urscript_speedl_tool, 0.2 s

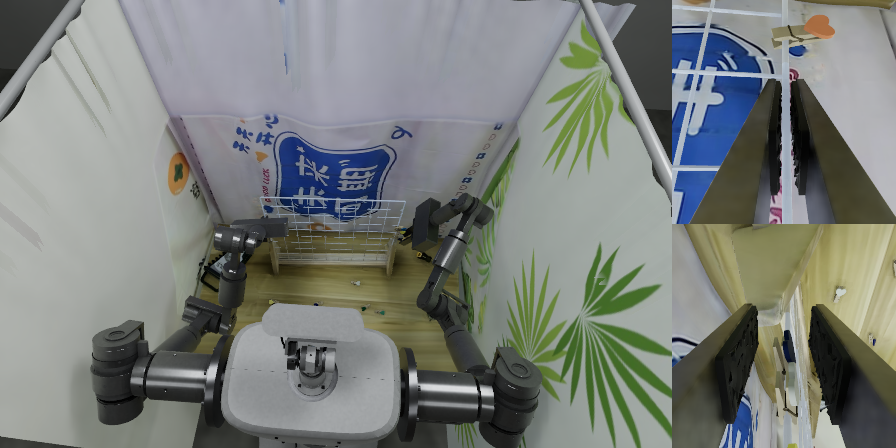R 276 1271 740, -41 91 12, -19 5 -98, 26. L -210 1160 743, -4 72 69, -100 1 -6, 4. Camera 1514, 2 85 53, 100 -2 0

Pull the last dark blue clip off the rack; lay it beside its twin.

speedl(in_tool([0.001, 0.001, 0.002, -0.02, 0.00, -0.03]), a=5) # right
rq_move(255) # right
speedl(in_tool([0.000, 0.000, 0.000, 0.00, 0.00, 0.00]), a=5) # left
rq_move(255) # left
